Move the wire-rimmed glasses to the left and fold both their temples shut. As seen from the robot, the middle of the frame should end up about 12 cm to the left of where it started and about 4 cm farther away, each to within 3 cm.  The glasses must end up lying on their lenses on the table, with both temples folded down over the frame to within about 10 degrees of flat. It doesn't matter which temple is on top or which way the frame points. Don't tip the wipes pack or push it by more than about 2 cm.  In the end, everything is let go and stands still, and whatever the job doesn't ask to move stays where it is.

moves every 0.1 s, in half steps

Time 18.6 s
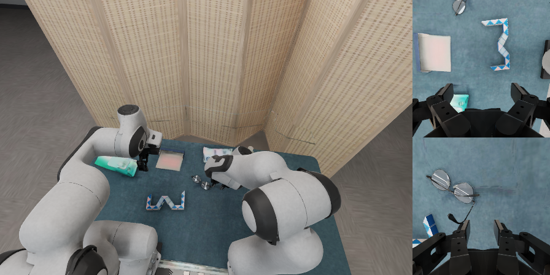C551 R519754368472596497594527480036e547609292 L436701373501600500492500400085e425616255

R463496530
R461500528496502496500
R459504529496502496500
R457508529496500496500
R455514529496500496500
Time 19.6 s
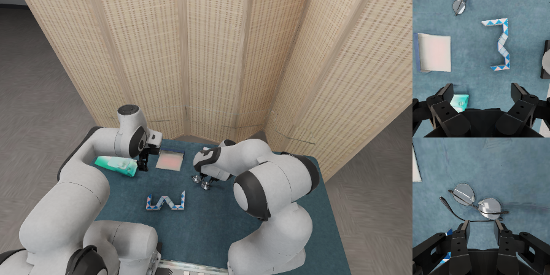C551 R504758380470595496594528479036e543614308 L436701373501600500492500400085e425616255

R468544524
R472544521
R478540516
R483530514
R487524509
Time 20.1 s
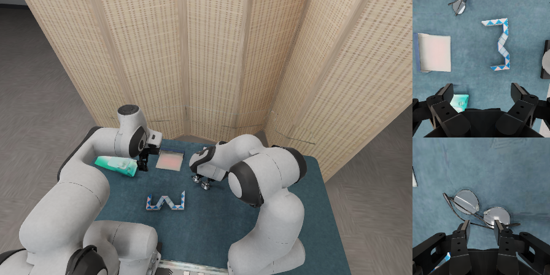C551 R500766383471596495594528479036e541618317 L436701373501600500492500400085e425616255

R489518507
R488516505
R488512505
R490514503
R490514503
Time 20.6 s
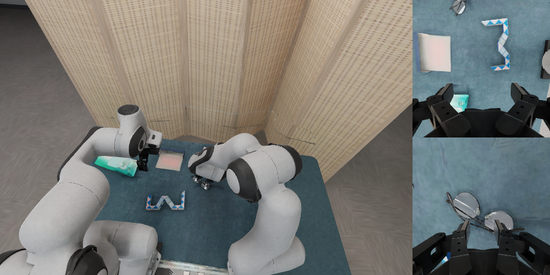C551 R498769383471596495594527479036e540620320 L436701373501600500492500400085e425616255

R490514503
R492510503
R494510503
R494510501
R496510500
R496510500
R496510500
R496510500
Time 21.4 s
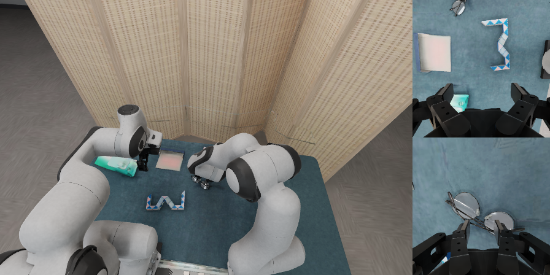C551 R498770384471596496594527479036e540621321 L436701373501600500492500400085e425616255

R496510498
R496510498
R496496498
R496480498
R496448498500500496509
R498414498500500496509
R502376496500500496525
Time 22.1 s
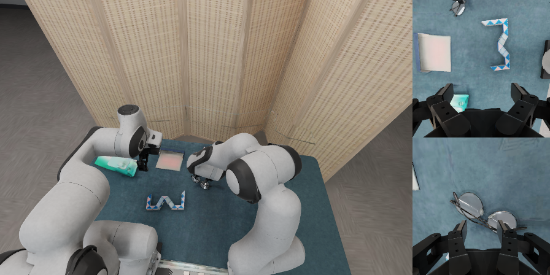C551 R496766385471596496594527479046e540619318 L436701373501600500492500400085e425616255

R505348491500500496516
R511340487500500496532
R512344483500500496518
R516376480501500494523
R518406480501500494510
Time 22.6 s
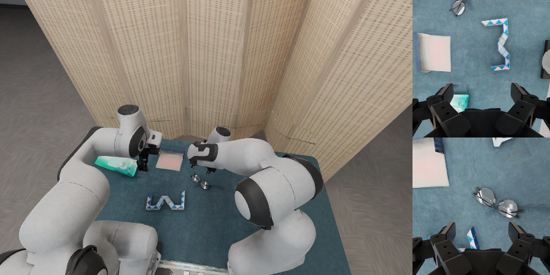C551 R495742386470595496594528479081e543611302 L436701373501600500492500400085e425616255

R518444480499500494507
R518472478497500494500
R520486480497500494500
R520490480497502492500
R518490480497502492500
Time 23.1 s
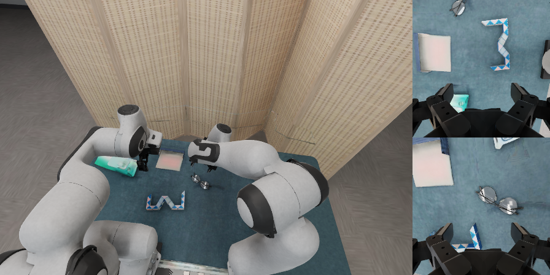C551 R495738386471596496594528479085e544610297 L436701373501600500492500400085e425616255

R518490480497500494500
R514488482
R511488487
R507490489
R503494492
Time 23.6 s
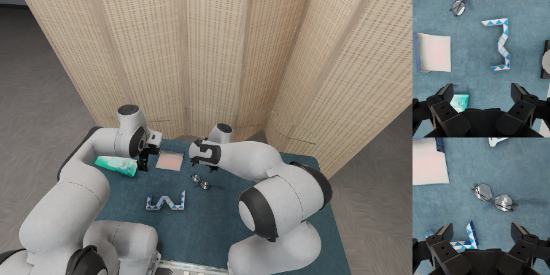C551 R497736384473596495594526479085e545610295 L436701373501600500492500400085e425616255

R500498496
hold
R498504502
R498504504
R498504504
R498504504
R498504504
R498504504
R498504504
R498504504
R498504504
R498504504
R498504504
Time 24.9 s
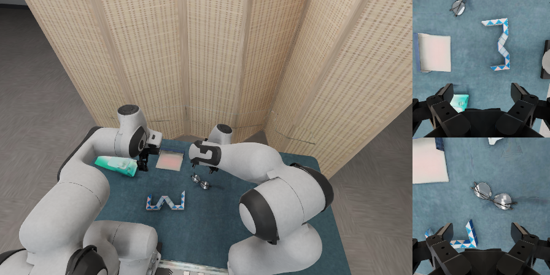C551 R497736383473596495594525479085e545609294 L436701373501600500492500400085e425616255

R499502506
R499500506
R499498506
R499498506
R499498506
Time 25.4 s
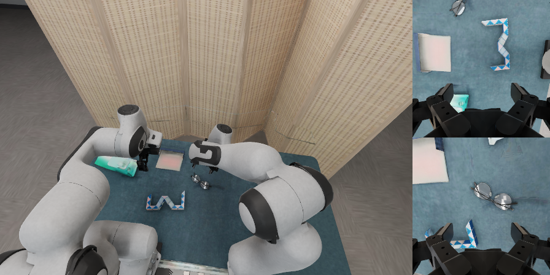C551 R497736383473596495594526479085e545610294 L436701373501600500492500400085e425616255

hold
hold
hold
hold
hold
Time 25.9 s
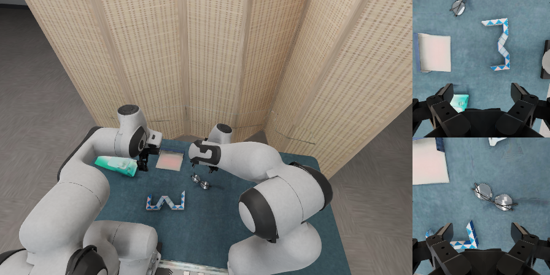C551 R497736384473596495594526479085e545610295 L436701373501600500492500400085e425616255

hold
hold
hold
hold
hold
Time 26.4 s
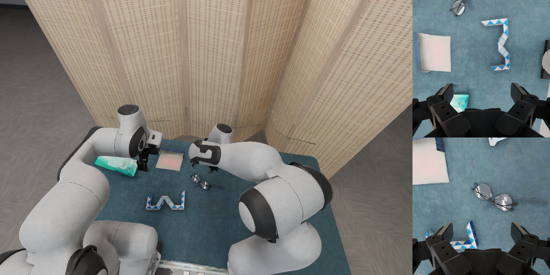C551 R497736384473596495594526479085e545610295 L436701373501600500492500400085e425616255

hold
hold
hold
hold
hold
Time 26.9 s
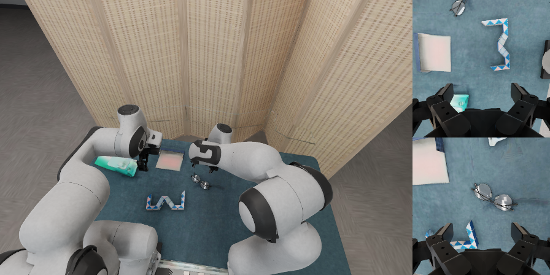C551 R497736384473596495594526478085e545610295 L436701373501600500492500400085e425616255

done
